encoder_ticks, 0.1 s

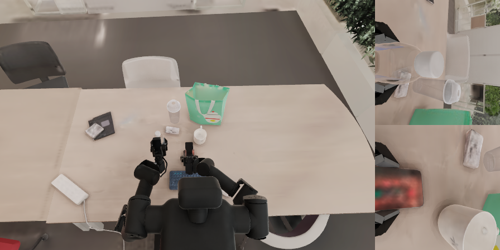R joints -26 -11 52 -90 -73 35 -68, 448 19 22, 57 1 -82, 4 -100 1, 71. L joints 3 18 -11 -126 34 46 37, 498 207 171, 90 10 -43, 11 -99 0, 58. Camera -124 45 1414, 51 -1 -86, 0 -100 1
1751,1920,2643,1028,1216,2451,1280,71,2077,2255,1926,611,2431,2573,2472,58

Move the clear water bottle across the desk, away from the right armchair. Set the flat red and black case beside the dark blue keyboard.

1728,1908,2676,1035,1185,2424,1273,30,2090,2262,1915,635,2418,2538,2461,18
